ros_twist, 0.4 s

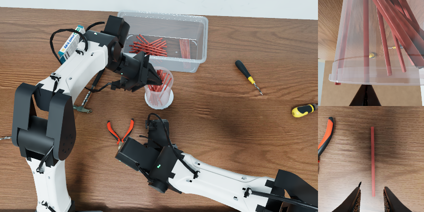R 209 11 85, 51 5 -86, 7 -100 -2, 25. L 391 13 146, -6 -78 -62, 100 -6 -2, 2. Camera 1 -2 858, 40 1 -91, 4 -100 0

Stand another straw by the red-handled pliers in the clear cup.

right_twist: {linear: {x: 0.000, y: -0.001, z: -0.001}, angular: {x: -0.02, y: 0.00, z: 0.01}}
right_gripper: {position: 0.026}
left_twist: {linear: {x: 0.000, y: 0.000, z: -0.002}, angular: {x: 0.00, y: 0.00, z: 0.00}}
left_gripper: {position: 0.000}
